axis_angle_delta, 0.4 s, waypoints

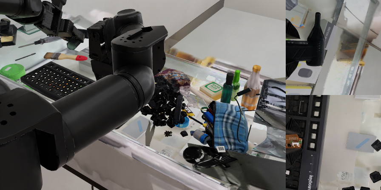R 503 21 25, 1 0 -100, 9 -100 0, 26. L 750 394 17, 69 8 -72, 26 -95 14, 39. Camera -152 -551 667, 67 45 -59, 56 -83 0

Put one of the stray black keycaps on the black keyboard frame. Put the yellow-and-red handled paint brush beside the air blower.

right position: 0.0 -0.1 1.0; rotation: -0.49 0.87 -0.01 0.4; gripper: 3.6
left position: -0.6 0.0 1.5; rotation: -0.67 0.52 -0.53 0.1; gripper: 5.5
